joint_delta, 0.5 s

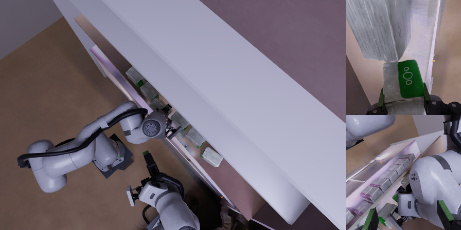R joints 78 -64 -8 -131 -3 118 -87, 143 10 339, 17 75 -65, 29 59 76, 87. L joints -5 -47 -22 -142 8 113 62, 362 176 94, 38 26 -89, -92 -3 -40, 51. Camera 164 -108 1237, 19 20 -96, 73 -68 0

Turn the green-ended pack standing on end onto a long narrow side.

R500500500500500500500499 L535547439496552531453460
